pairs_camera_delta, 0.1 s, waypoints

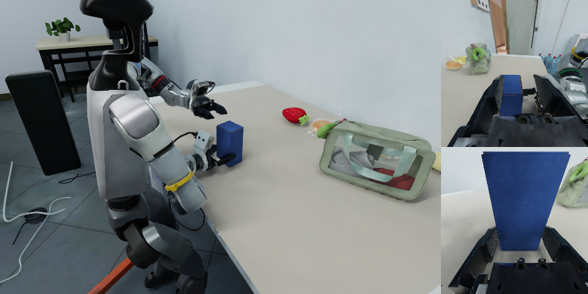R 16 14 852, 76 -28 59, 65 37 -66, 67. L -7 -101 814, 64 41 -65, -77 32 -56, 50. Camera 483, 0 -86 -50

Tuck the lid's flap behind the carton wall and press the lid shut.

R: position x=+0 y=+0 z=+0 rotation rx=-0.2 ry=+0.0 rz=-0.2 grip=-7 | L: position x=-10 y=-9 z=+12 rotation rx=-0.6 ry=-0.4 rz=-0.1 grip=+1
